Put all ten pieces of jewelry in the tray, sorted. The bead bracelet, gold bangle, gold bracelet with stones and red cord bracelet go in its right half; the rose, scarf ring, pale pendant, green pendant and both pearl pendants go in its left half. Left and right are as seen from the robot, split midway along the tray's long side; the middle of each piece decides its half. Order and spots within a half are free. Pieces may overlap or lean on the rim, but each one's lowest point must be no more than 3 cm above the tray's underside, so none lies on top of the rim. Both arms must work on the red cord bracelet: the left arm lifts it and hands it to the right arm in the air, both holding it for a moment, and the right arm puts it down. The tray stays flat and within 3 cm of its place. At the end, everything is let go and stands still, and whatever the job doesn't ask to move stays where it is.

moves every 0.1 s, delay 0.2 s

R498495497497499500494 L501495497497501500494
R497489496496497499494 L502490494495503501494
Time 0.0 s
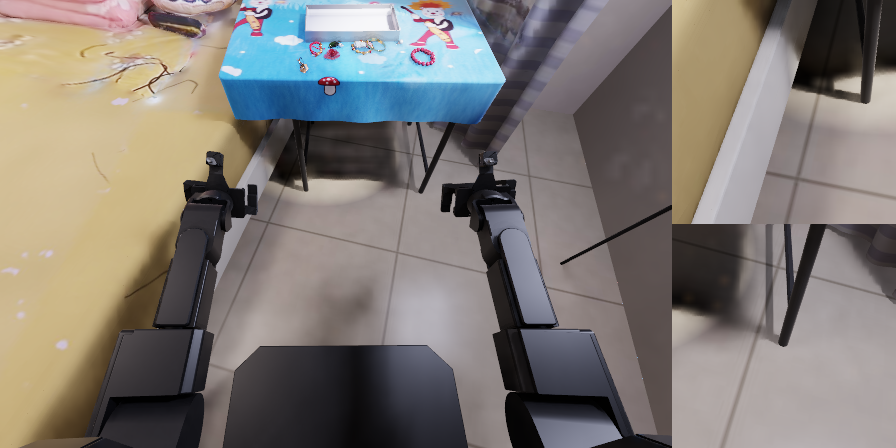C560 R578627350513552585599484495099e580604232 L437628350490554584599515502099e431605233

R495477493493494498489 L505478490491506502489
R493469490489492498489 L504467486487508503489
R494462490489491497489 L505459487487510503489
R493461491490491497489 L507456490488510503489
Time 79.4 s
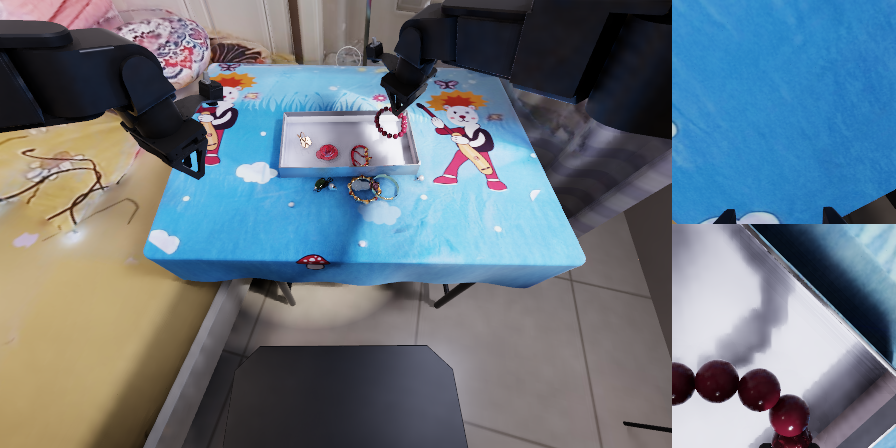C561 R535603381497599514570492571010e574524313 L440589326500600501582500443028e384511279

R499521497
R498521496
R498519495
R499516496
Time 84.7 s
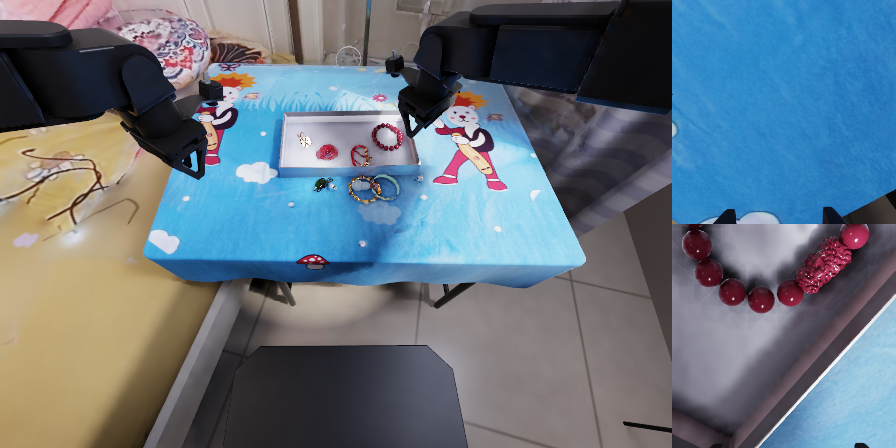C561 R543599360501600505577496564039e594520307 L440589326500600501582500443028e384511279

R504497475
R503497484499501501500
R502499486499501501500
R502502487498501501500
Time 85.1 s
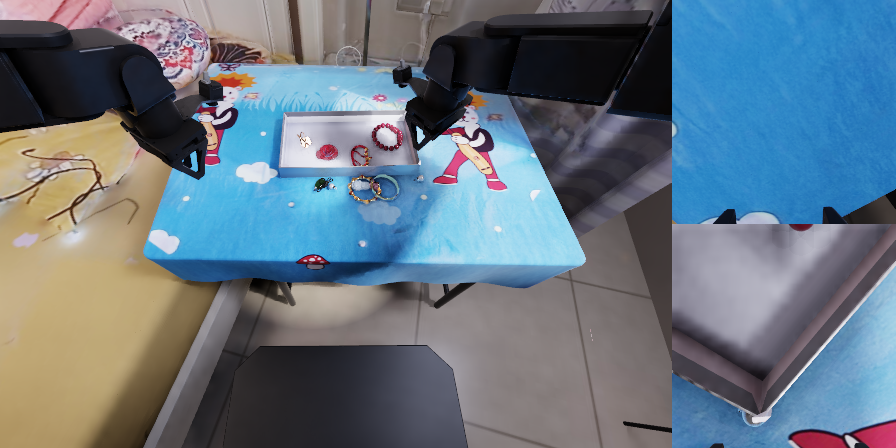C561 R545598352501600503579498562039e600520304 L440589326500600501582500443028e384511279

R503502487498501500500e504494498
R503502490498502500500e502492499
R503502491
R502497497
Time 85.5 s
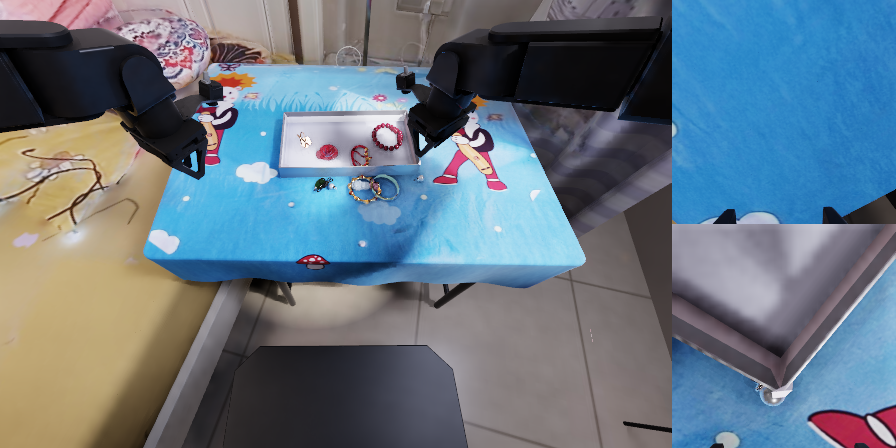C561 R546601347501600500580499560039e601520303 L440589326500600501582500443028e384511279

R502498498500501501500
R503501498
R502501498
R503501498
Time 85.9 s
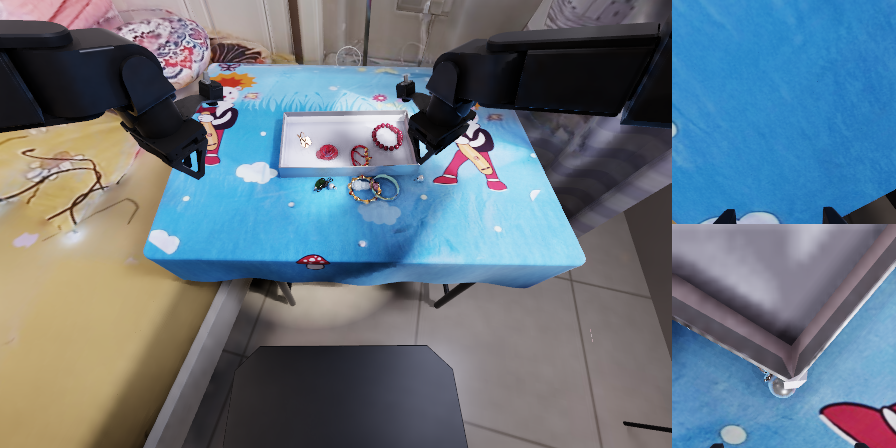C561 R545601346500600500580500560039e601520303 L440589326500600501582500443028e384511279

R503499499e500494500
R503499499e500494500
R503498500
R500493503
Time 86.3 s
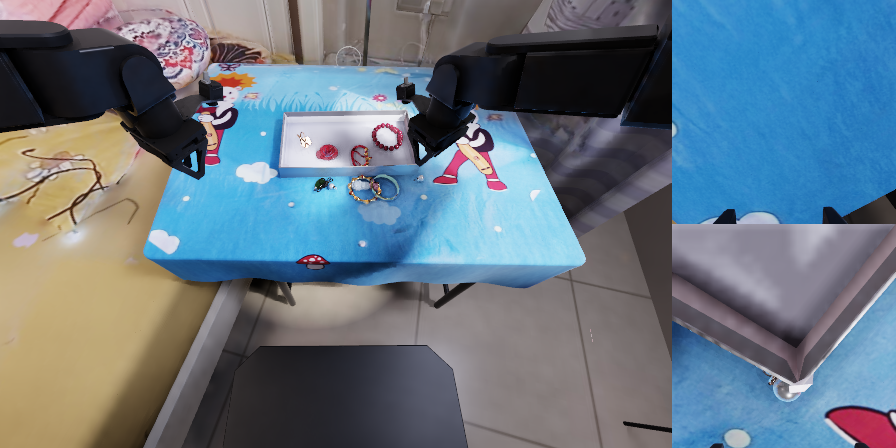C561 R546603345500600498580501560039e601520303 L440589326500600501582500443028e384511279

R500493503
R500493503
R500493503
R500493503
R500494502
R500497500
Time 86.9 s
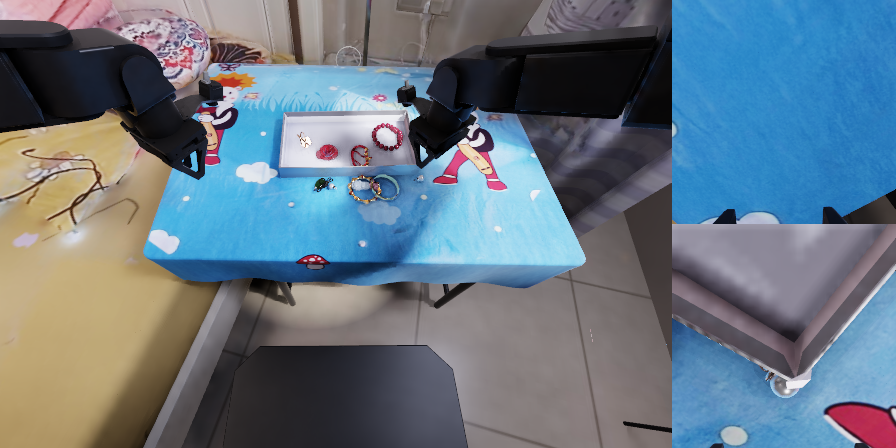C561 R546602346501600499580500559039e601519303 L440589326500600501582500443028e384511279

hold
hold
hold
hold
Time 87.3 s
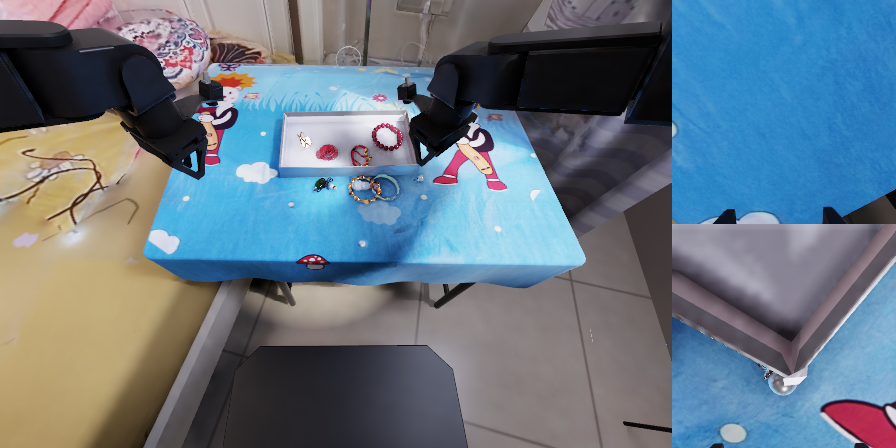C561 R546602346500600499580500559039e601519303 L440589326500600501582500443028e384511279

hold
R499504499500508500500
R499509497500515500500
R496521493499511500500
R493528490498505501500
R494532488497503500500
R494528491
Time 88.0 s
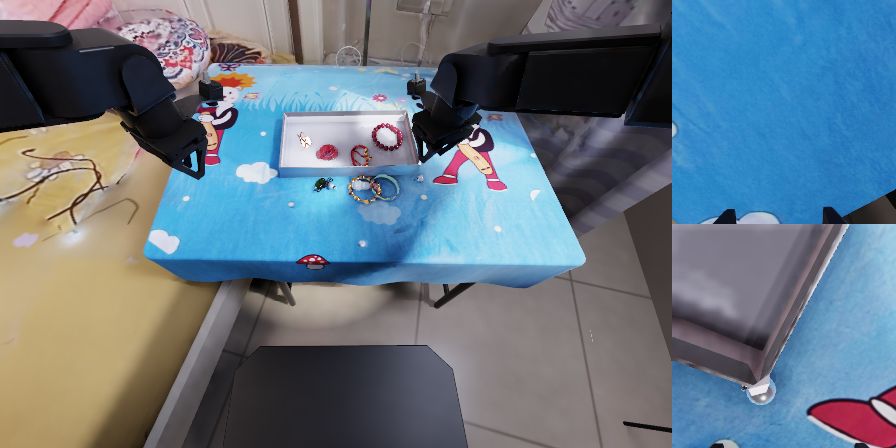C561 R548603347501600502589498545039e601520303 L440589326500600501582500443028e384511279

R494521496
R497520497
R499520497
R498517497
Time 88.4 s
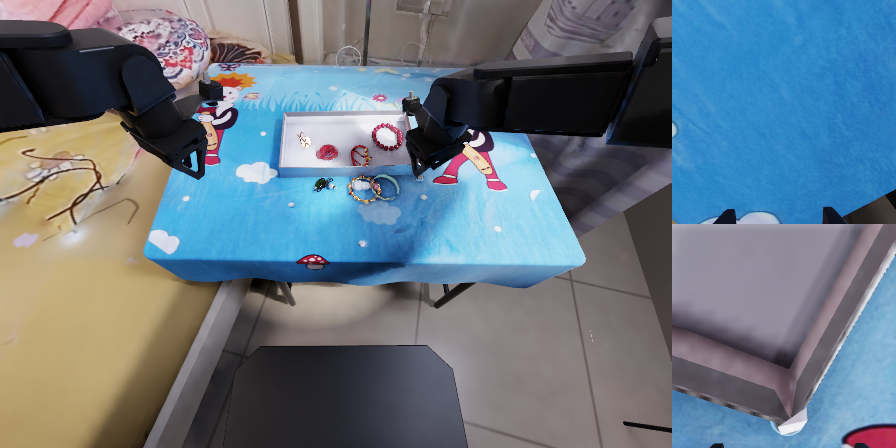C561 R546610345500600501590499544039e600524303 L440589326500600501582500443028e384511279

R498516497
R498516498
R498515497
R498515497
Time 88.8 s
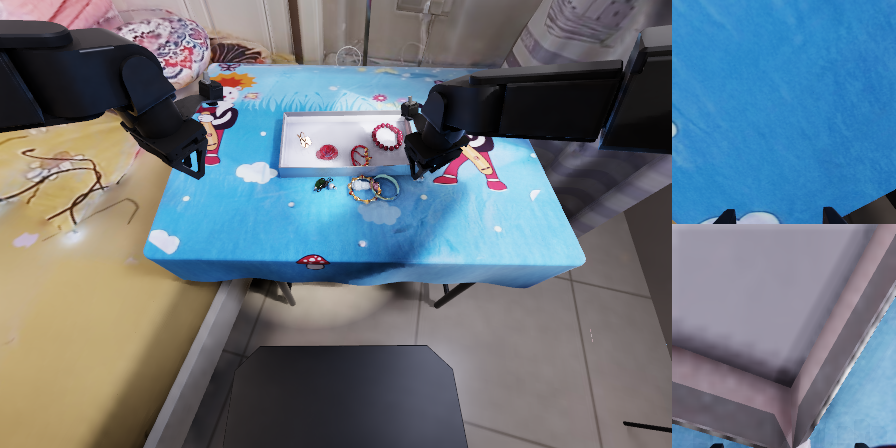C561 R546613345500600501590500544039e599526304 L440589326500600501582500443028e384511279

R498515497
R499513497498500499494
R499512497498500499494
R498510498499500500489e498511500
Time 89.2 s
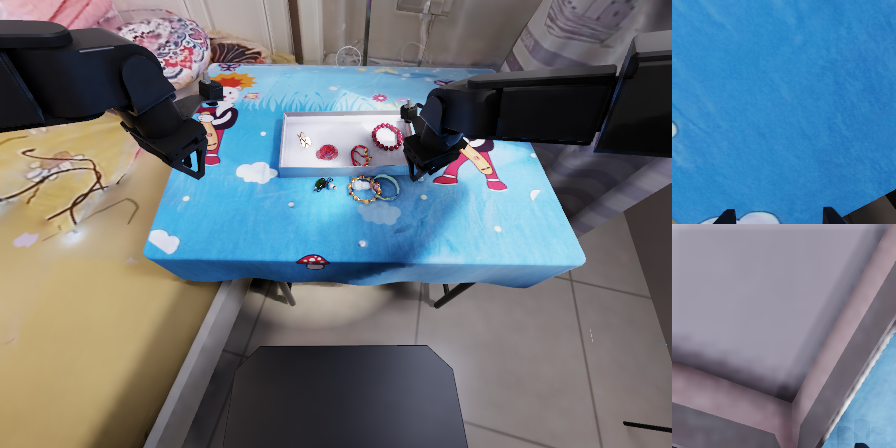C561 R546614345500600501590500543039e599527304 L440589326500600501582500443028e384511279

R498510497499500500489e498511499
R498511495498500500489
R499509497499500500489
R499508498499500500489
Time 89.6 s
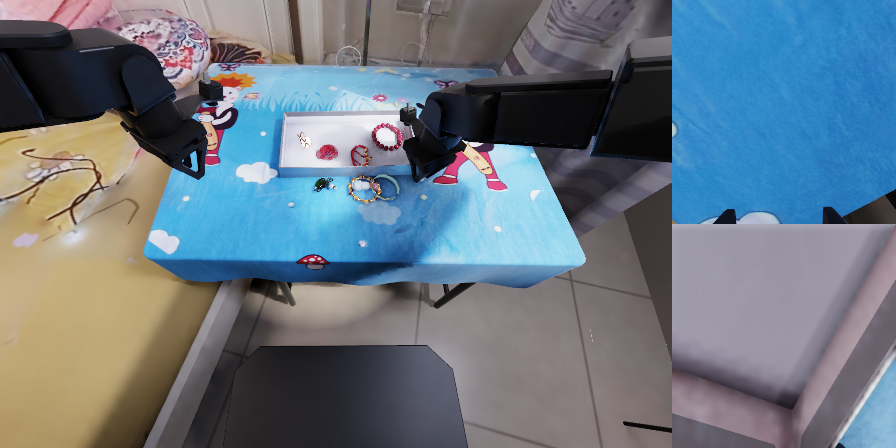C561 R546615345500600501590500544024e599528304 L440589326500600501582500443028e384511279

R500508498499500499491
R500508498499500499492
R499508498499500500495
R499508497499500500495
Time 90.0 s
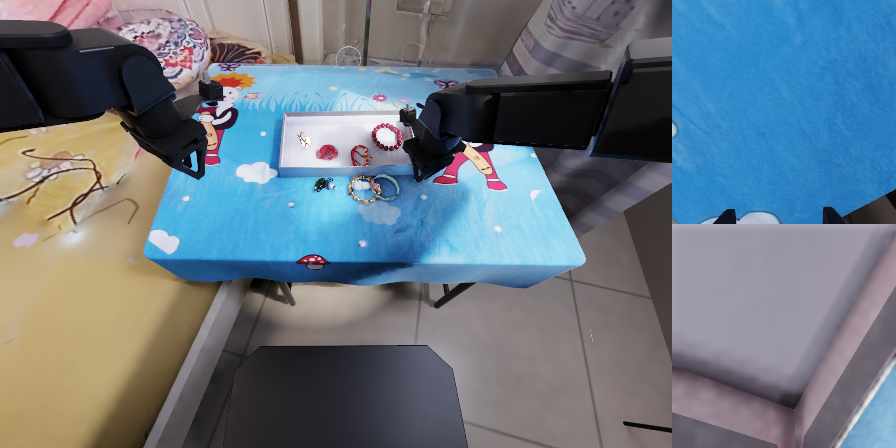C561 R546615345500600501590500544015e599528303 L440589326500600501582500443028e384511279

R499508497499500500504
R499508497
R499508497
R499508497
R499508497
R500508497
R500508497
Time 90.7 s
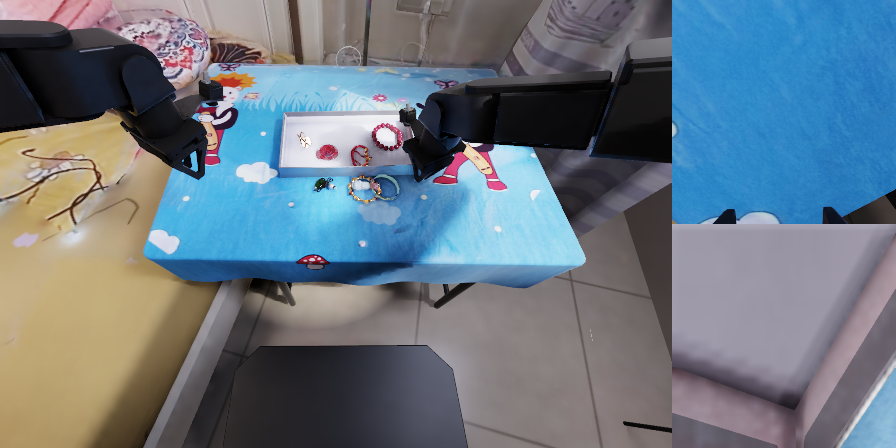C561 R546615345500600501590500544015e599529303 L440589326500600501582500443028e384511279

R500506497
R500506497
R500506497
R500500497
R500495497
R499481498
R499467500
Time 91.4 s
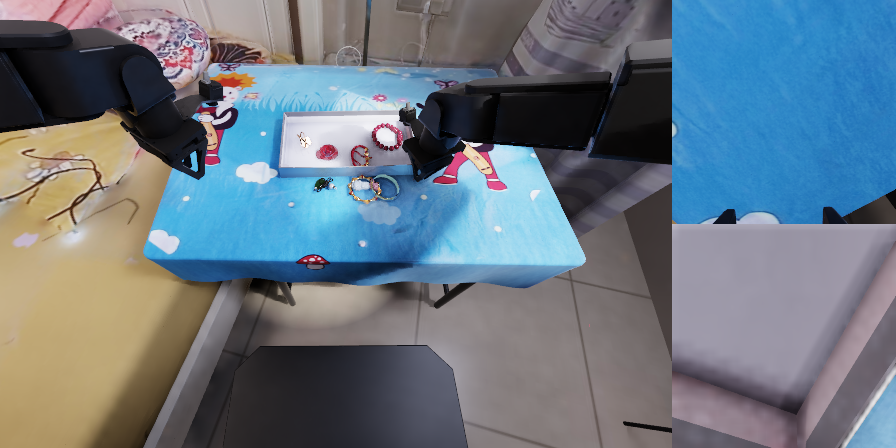C561 R546615345500600500590500544015e599529303 L440589326500600501582500443028e384511279

R495462502
R494459507503500501500
R487467506504500501500
R482474505504499501500
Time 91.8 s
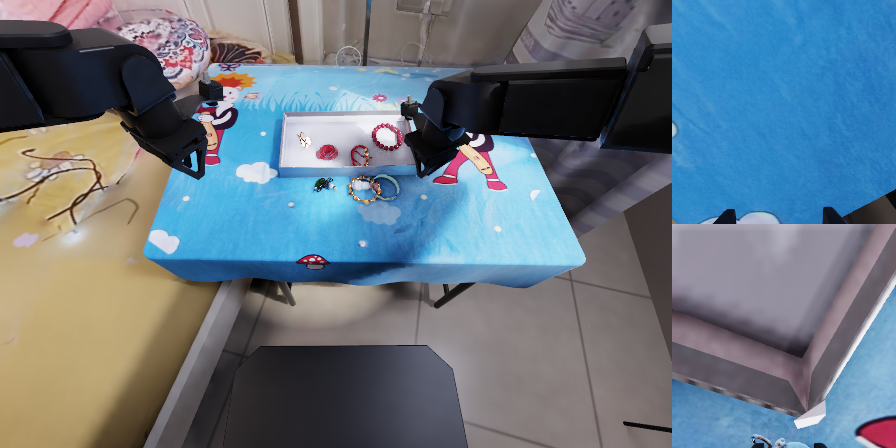C561 R546609343501600498590500544015e600525303 L440589326500600501582500443028e384511279

R473479506504498502500
R463480508504497502500
R456483508503497502500
R456486511504498501500
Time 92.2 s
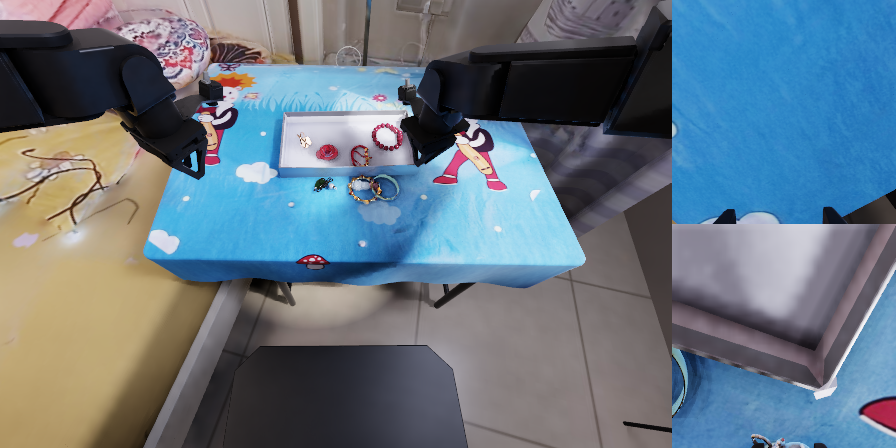C561 R539603345501600501591499542015e596523305 L440589326500600501582500443028e384511279

R470489511503500501500
R472490512503501501500
R469491513503501501500
R462492513503500501500
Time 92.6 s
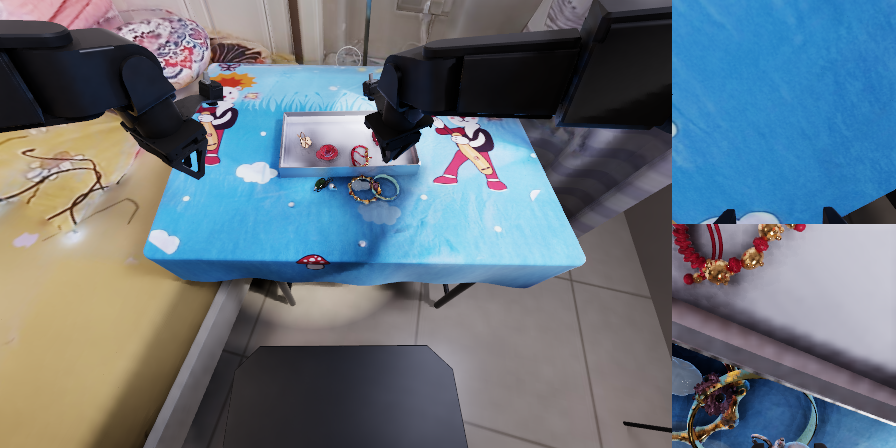C561 R525601346500600503590499544015e585523310 L440589326500600501583500444028e384511279

R469493508
R472494509
R472495511502502500500
R463494513503502500500
